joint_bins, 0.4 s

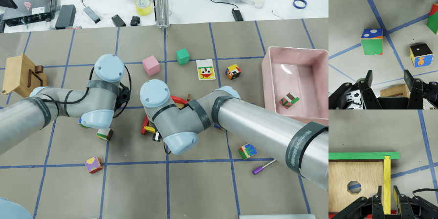R joints 119 -66 108 -133 -92 -226, 429 12 42, 0 -2 -100, -96 27 -1, 27. L joints -100 -112 -112 -38 119 107, 565 272 96, 21 45 -87, -91 42 0, 65. Camera 177 -20 801, 41 3 -91, -2 -100 -4

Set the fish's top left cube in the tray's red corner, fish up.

128 123 125 136 128 128 189 128 128 128 128 128 128 189
